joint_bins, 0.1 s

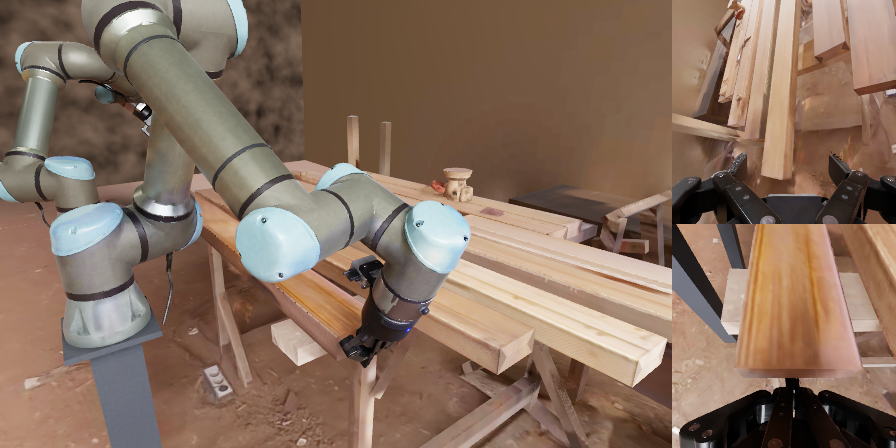R joints 20 -64 102 -104 -79 19, 337 -684 23, 5 46 -89, 100 -2 4, 0. L joints 149 -53 70 -107 -139 -26, 425 890 209, 64 -40 -66, -75 -11 -66, 88. Camera -16 -1124 463, 52 78 -34, 83 -56 0

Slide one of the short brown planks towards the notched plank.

129 127 129 127 128 129 0 128 128 128 128 128 128 255
